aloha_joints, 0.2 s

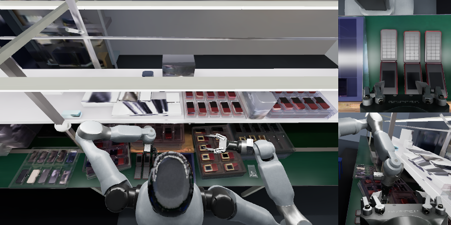R joints -119 19 99 122 68 -12 -68, 304 -195 493, 25 94 -24, 96 -20 20, 69. L joints 136 50 -76 -113 2 -20 58, 354 159 135, -9 0 -100, -4 100 1, 65. Camera -127 0 1282, 63 2 -77, 4 -100 0
[2.372, 0.866, -1.327, -1.970, 0.037, -0.345, 1.008, 0.63, -2.085, 0.327, 1.720, 2.122, 1.192, -0.212, -1.194, 0.68]

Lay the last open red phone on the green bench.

done
